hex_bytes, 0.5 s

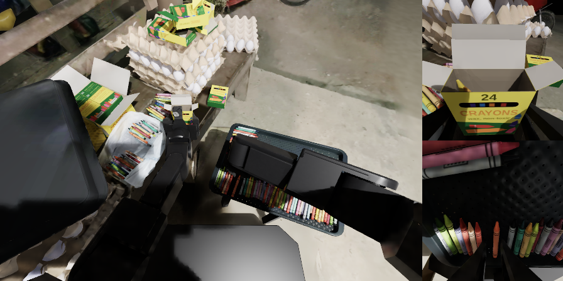R 103 639 231, 1 99 -17, 92 -8 -38, 17. L -96 540 416, -3 24 97, 100 0 3, 70. Base. Camera 596, 1 86 50, 100 -1 0

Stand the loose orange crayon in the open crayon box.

7F58288397F47EA81FD058008008008008008005B3800800800
